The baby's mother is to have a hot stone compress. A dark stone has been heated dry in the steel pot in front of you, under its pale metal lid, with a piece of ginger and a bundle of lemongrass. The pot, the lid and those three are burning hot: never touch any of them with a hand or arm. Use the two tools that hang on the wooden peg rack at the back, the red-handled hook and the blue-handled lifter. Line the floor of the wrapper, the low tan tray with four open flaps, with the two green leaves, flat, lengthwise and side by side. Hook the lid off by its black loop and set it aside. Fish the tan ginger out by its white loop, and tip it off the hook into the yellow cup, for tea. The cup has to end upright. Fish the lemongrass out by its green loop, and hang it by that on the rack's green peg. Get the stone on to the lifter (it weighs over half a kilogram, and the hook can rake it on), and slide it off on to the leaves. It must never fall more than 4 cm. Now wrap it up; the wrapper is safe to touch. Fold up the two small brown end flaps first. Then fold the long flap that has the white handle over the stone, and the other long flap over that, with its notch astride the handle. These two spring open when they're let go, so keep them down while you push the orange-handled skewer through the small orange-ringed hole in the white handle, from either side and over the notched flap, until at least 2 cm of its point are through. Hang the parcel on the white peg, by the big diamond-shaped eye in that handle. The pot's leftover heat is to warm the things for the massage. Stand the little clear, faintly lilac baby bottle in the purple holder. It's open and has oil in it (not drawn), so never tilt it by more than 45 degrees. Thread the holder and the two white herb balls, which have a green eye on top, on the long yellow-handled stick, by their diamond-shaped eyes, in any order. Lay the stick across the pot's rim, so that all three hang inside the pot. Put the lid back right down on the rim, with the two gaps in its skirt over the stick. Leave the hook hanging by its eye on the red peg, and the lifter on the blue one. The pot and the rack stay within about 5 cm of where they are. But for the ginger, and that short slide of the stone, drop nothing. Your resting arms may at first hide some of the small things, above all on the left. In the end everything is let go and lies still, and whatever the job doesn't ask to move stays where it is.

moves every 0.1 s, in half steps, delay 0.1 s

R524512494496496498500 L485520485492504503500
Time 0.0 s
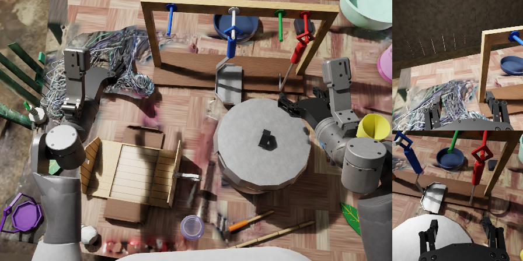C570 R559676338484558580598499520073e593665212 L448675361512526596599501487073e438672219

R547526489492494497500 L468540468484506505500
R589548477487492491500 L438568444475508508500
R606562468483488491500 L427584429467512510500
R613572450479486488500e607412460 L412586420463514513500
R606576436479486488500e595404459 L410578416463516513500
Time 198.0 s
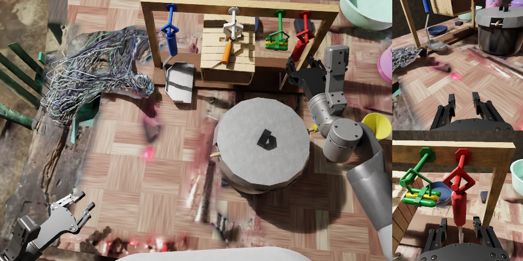C570 R566686365487532594599501514043e606657229 L437711283567521571573500432030e387628195

R533468429
R528476450
R519484464
R511492483
R506496496
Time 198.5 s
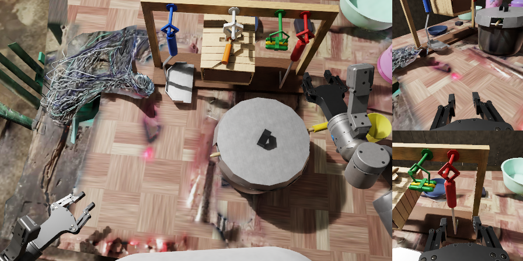C570 R572680352487532594599501514043e614651216 L437711283567521571573500432030e387628195

R502498500
R502498500
R502498500
R502498502
hold
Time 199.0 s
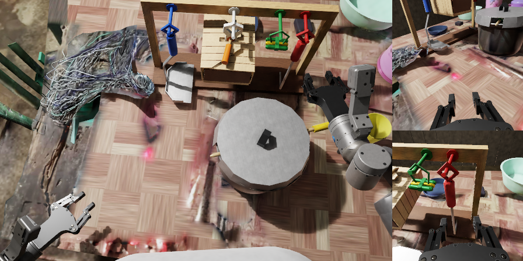C570 R573680351487532594599501514043e614650216 L437711283567521571573500432030e387628195

hold
hold
hold
hold
hold
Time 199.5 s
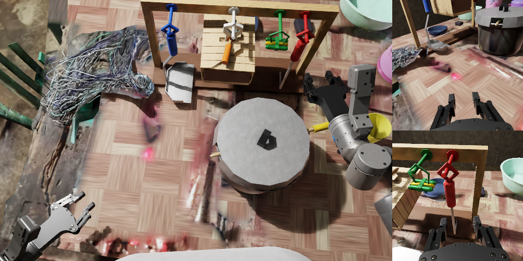C570 R573679351487532594599501514043e614650216 L437711283567521571573500432030e387628195

hold
hold
hold
hold
hold
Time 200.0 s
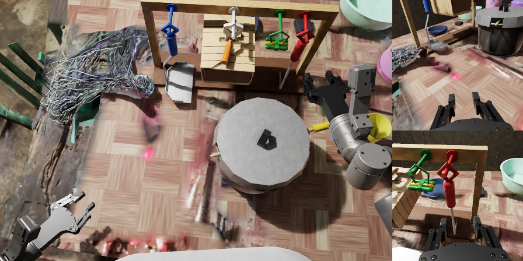C570 R573679352487532594599501514043e614650216 L437711283567521571573500432030e387628195

done
